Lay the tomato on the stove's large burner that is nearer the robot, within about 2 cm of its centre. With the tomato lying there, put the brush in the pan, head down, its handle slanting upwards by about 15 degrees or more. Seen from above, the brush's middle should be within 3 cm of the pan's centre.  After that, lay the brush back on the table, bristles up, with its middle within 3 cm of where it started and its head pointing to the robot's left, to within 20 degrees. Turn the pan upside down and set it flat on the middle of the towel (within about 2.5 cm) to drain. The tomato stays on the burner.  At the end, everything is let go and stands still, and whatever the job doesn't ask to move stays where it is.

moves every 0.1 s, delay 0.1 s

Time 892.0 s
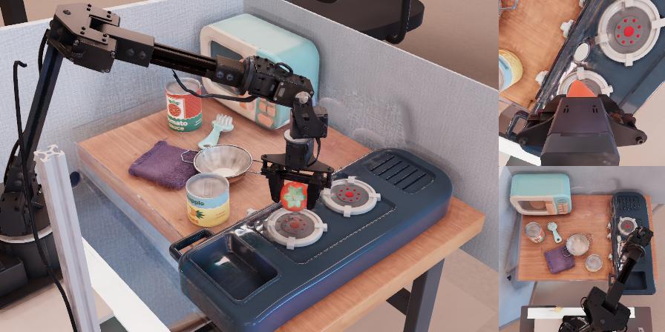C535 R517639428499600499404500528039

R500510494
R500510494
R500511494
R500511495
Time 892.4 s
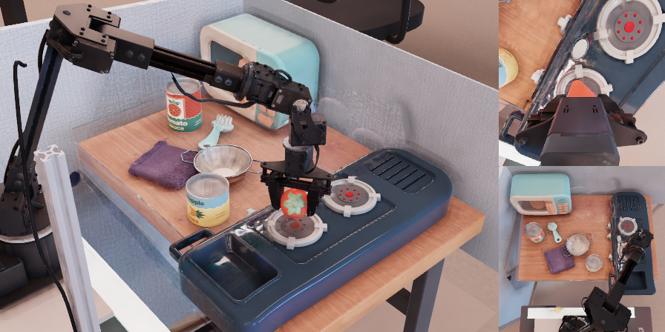C535 R517641427501600499404501528039

R500511495
R500510495
R500509496500500501514
R500507497500500501514
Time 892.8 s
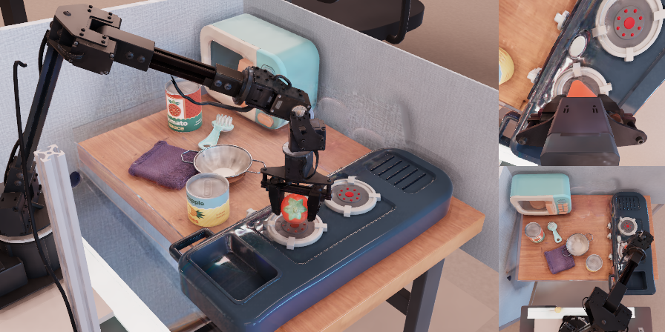C535 R517643426502600499404502528041

R500506498500501500509
R500506498
R500506498
R500505498
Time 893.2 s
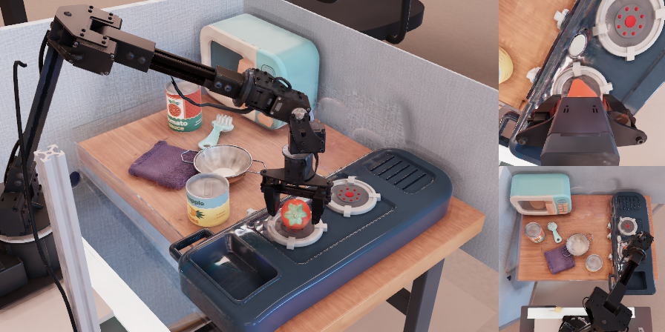C535 R517643425502600499404502528051

R500504499
R500503499
R500502499
hold
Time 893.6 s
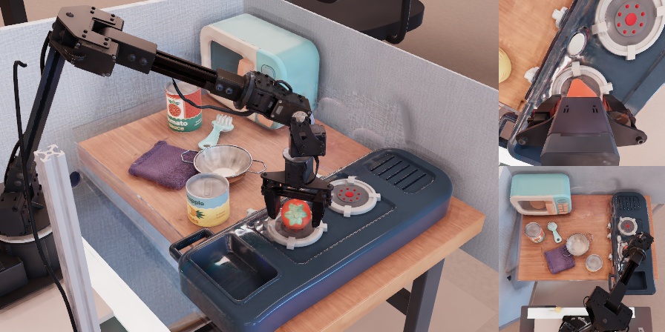C535 R518644425502600499404502528051

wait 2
R500477502
R499455503
R495464516502500498500
R490480530504500495500
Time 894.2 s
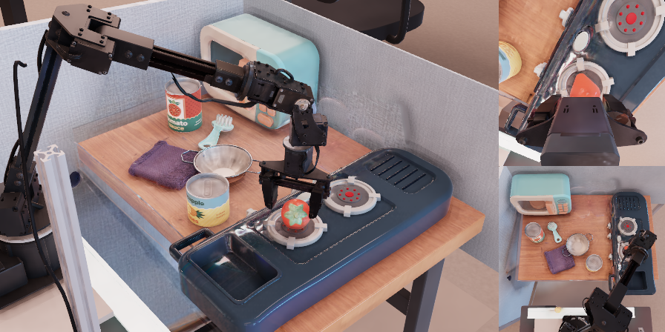C535 R516638425499600499404499529051

R486492535505499497500
R485497539504498498500
R485499538504499497500
R485501539505499497500
